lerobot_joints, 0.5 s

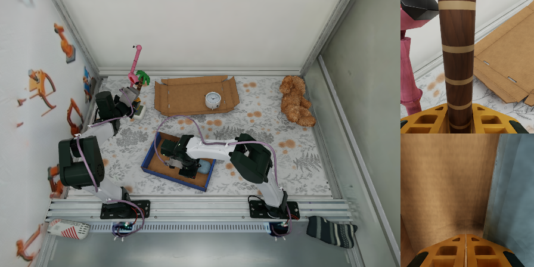R joints 68 120 88 -62 1 -7, 155 34 27, -1 -7 -100, 96 -28 1, 0. L joints 6 92 50 18 28 34, 457 293 164, 86 -37 -35, -48 -81 -33, 16. Camera -179 -1 946, 50 0 -87, 0 -100 0
{"right_j1.pos": 67.7, "right_j2.pos": 120.1, "right_j3.pos": 87.8, "right_j4.pos": -61.6, "right_j5.pos": 1.1, "right_j6.pos": -7.5, "right_grip.pos": 0, "left_j1.pos": 5.6, "left_j2.pos": 92.0, "left_j3.pos": 49.7, "left_j4.pos": 17.9, "left_j5.pos": 28.0, "left_j6.pos": 33.6, "left_grip.pos": 18}

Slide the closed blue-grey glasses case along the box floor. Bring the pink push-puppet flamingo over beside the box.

{"right_j1.pos": 68.0, "right_j2.pos": 120.3, "right_j3.pos": 88.1, "right_j4.pos": -57.8, "right_j5.pos": 0.6, "right_j6.pos": -5.9, "right_grip.pos": 0, "left_j1.pos": 5.6, "left_j2.pos": 92.0, "left_j3.pos": 49.7, "left_j4.pos": 17.8, "left_j5.pos": 28.2, "left_j6.pos": 33.6, "left_grip.pos": 0}
